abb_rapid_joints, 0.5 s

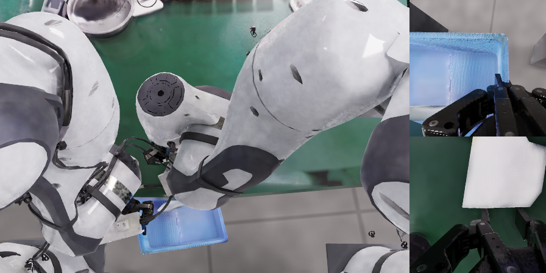R joints 43 20 12 -140 -19 162 41, 267 84 12, 5 3 -100, -48 88 0, 37. L joints -40 19 -4 -168 -103 155 46, 108 169 -59, -31 -29 -90, -25 94 -22, 3. Camera 4 -6 863, 34 3 -94, 1 -100 -3
T_ROB_R: MoveAbsJ [43.3,20.2,11.8,-140.1,-18.6,162.0,41.2], vmax, fine, tool0;
T_ROB_R: g_MoveTo 37.5;
T_ROB_L: MoveAbsJ [-40.3,19.0,-4.0,-167.8,-103.2,155.1,46.0], vmax, fine, tool0;
T_ROB_L: g_MoveTo 2.7;

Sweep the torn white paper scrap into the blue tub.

T_ROB_R: MoveAbsJ [49.2,16.4,7.5,-145.9,-17.1,163.4,60.7], vmax, fine, tool0;
T_ROB_R: g_MoveTo 38.0;
T_ROB_L: g_MoveTo 0.0;
